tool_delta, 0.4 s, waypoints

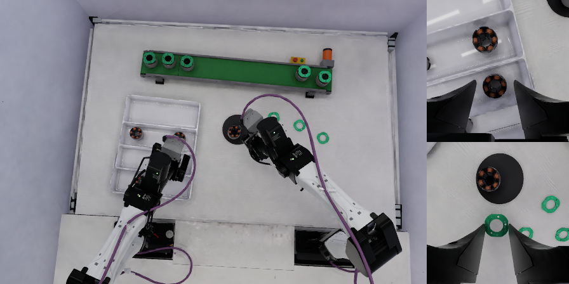R 135 975 147, -39 83 41, 74 1 68, 39. L -132 1004 98, 26 72 64, 93 0 -38, 66. Camera 1064, 0 99 15, 100 0 0

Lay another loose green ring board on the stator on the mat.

R536493512498511500461 L488501508500493500499
